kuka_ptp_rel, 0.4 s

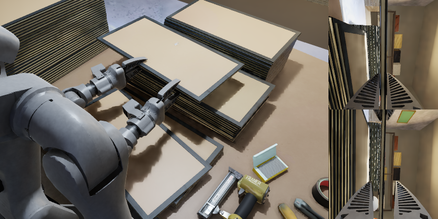R joints -81 -22 -57 -113 -86 -60 -5, 510 -61 230, 100 -1 4, -4 2 100, 59. L joints 97 1 0 -114 -90 13 -6, 567 144 229, 97 -23 4, -4 0 100, 15. Camera -127 -473 921, 55 41 -73, 59 -80 0

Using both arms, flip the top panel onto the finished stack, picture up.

R: PTP_REL {A1 5.48, A2 12.29, A3 0.03, A4 12.42, A5 -3.08, A6 -1.33, A7 1.14}
R: GRIP(12.7)
L: PTP_REL {A1 0.04, A2 -0.06, A3 0.00, A4 -0.03, A5 0.06, A6 0.01, A7 0.01}
L: GRIP(0.0)
